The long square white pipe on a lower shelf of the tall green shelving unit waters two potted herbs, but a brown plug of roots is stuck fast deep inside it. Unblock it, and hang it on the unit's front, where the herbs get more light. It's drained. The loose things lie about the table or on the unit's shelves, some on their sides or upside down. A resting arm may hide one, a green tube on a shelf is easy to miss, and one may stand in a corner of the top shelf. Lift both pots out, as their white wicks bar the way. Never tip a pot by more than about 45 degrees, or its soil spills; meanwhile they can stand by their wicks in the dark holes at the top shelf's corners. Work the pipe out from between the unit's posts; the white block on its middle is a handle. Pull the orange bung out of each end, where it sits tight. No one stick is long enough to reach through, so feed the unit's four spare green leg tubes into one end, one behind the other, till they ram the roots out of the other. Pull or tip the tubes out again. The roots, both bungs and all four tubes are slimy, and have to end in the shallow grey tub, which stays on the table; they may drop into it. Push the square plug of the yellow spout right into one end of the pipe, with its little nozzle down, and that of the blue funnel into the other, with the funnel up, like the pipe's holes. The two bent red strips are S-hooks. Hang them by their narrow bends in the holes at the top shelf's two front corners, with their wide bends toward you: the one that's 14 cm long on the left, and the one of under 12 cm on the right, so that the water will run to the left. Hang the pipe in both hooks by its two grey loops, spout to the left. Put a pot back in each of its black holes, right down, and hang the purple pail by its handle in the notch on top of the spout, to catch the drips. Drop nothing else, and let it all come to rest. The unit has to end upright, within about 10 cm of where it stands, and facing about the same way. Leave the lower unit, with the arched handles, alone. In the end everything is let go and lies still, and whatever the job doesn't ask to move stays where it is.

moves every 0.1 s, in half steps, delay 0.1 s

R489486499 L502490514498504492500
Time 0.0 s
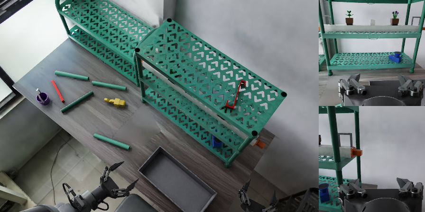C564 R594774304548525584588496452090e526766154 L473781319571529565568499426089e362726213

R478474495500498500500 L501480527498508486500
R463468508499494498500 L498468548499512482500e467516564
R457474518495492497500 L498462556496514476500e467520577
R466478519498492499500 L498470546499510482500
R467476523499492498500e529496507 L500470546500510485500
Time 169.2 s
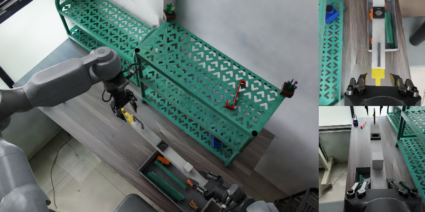C564 R529772311445564553569500572034e596695188 L472765366522595479431500428054e380690335

R511540524501498502490 L494494502e499482498
R513560532 L497496503e499480498
R511568532 L497500503
R509568535
R505548526
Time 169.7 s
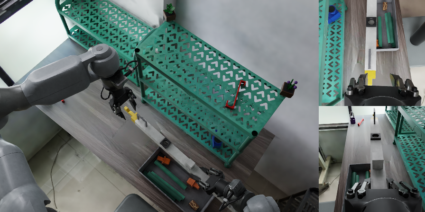C564 R532783318444564553569500572034e596699195 L471763367522595479431500427054e380687335

R505548526500498500490e494532533
R508556531e492540539 Le502482499
R512566536501498502490 Le502480499
R505548526
R503548526
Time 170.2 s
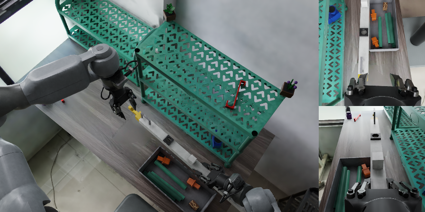C564 R536796326444563553568499573034e595706204 L471763367523595479431500427054e380685335

R504556532
R509568535498498501490
R502550524 Le502484499
R503550526 Le502480499
R506556531501496502490
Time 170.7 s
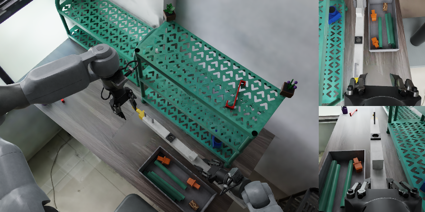C564 R539808333443563553568499574034e592713214 L471763367523595479431500427054e380683335

R509564535e471550545
R505550526e477540531
R497540519
R495538514
R496538509 Le504482499
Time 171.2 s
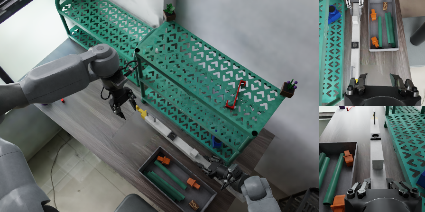C564 R541820339442563552567500574034e587721222 L471763367523595479431500427054e380682335

R496532507 Le504478499
R495526505
R495518503
R494516502
R494516502
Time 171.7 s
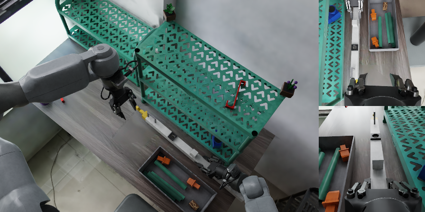C564 R541827341442563552567500574034e584725226 L471763367523595479431500427054e381679335

R494518500
R494516500 Le504482499
R494516500 Le504480499
R496510499
R495506497
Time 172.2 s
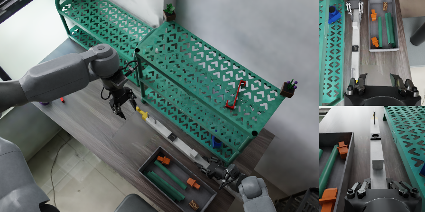C564 R541830341442563552567500574034e583727227 L471763367523595479431500427054e381677335

R494502500
R496502499
R496502499
R496502499
R496502499
R496502499
R496502501
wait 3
